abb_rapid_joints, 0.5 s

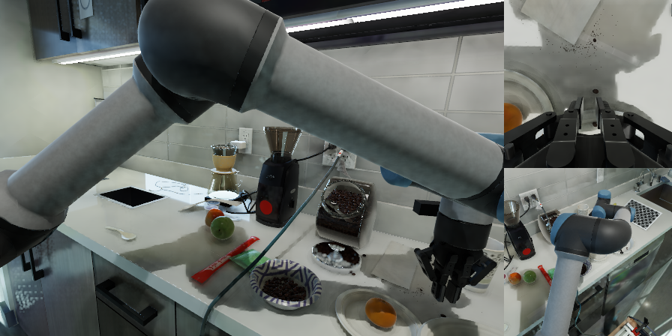R joints -236 -39 61 -111 -90 -80, 559 -579 62, 0 0 -100, 41 -91 0, 16. Camera 4 -458 378, 84 49 -21, 51 -86 4
MoveAbsJ [-235.7,-39.0,60.7,-111.5,-89.8,-79.6], vmax, fine, tool0;
g_MoveTo 16.0;

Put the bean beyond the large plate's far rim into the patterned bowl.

MoveAbsJ [-235.8,-37.6,58.8,-111.0,-89.9,-79.9], vmax, fine, tool0;
g_MoveTo 16.1;
